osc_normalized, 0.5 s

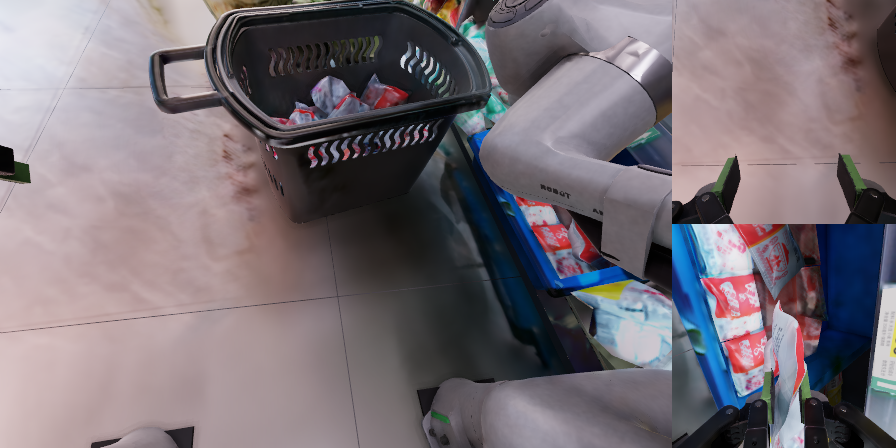R 345 -469 209, -5 -72 -69, -9 -69 72, 24. L 350 362 255, 48 -2 -87, 0 -100 2, 88. Camera 69 5 557, 50 -14 -85, -14 -99 8

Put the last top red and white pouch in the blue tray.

[0.008, -0.290, -0.328, -0.162, 0.032, 0.188, 1.00, 0.000, 0.000, 0.000, 0.000, 0.000, 0.000, -1.00]
